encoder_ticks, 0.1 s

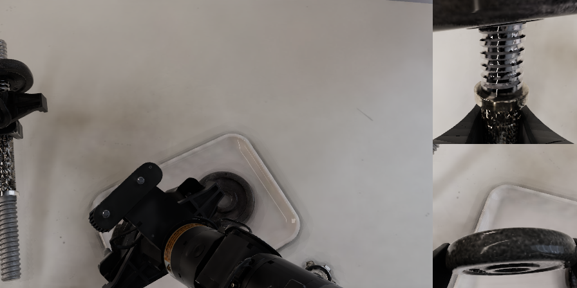R joints 49 104 -62 -8 10 9, 267 91 101, 39 53 -76, 81 -59 0, 94. L joints 1 109 -72 -4 45 -12, 399 324 65, 18 0 -98, 29 -96 5, 23. Camera 92 -18 647, 48 5 -88, 11 -99 0
2607,3234,1337,1956,2166,2149,94,2064,3284,1229,2007,2564,1916,23

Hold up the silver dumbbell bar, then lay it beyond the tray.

2600,3225,1328,2006,2190,2092,70,2039,3244,1267,2021,2536,2007,0
